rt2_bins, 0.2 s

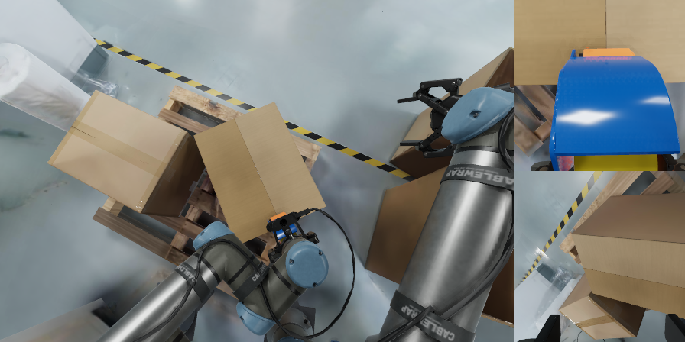R 590 -356 814, 17 65 -74, -85 -28 -44, 87. L 290 -163 552, 7 4 -100, 51 -86 0, 70. Camera 335 -105 1322, 21 9 -97, 13 -99 -6

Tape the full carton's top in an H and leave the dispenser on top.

0 128 128 128 128 128 128 1 131 132 150 128 128 128 168
